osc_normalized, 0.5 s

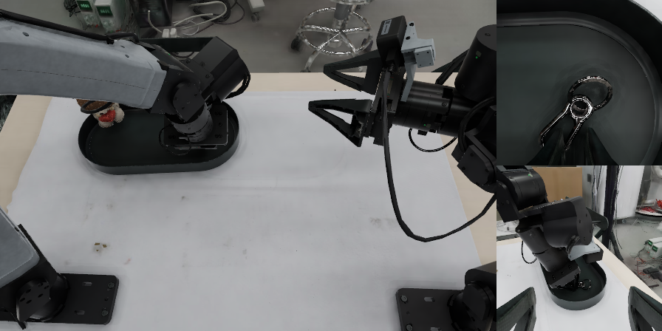R 246 -86 204, 32 94 -11, 95 -33 -1, 68. L 289 107 18, 36 2 -93, 6 -100 0, 17. Camera -80 -1 554, 50 3 -86, 4 -100 -1

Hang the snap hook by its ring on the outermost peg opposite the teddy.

[0.000, 0.000, 0.000, 0.000, 0.000, 0.000, -0.40, 0.006, -0.012, 0.003, -0.014, -0.015, -0.006, 0.75]
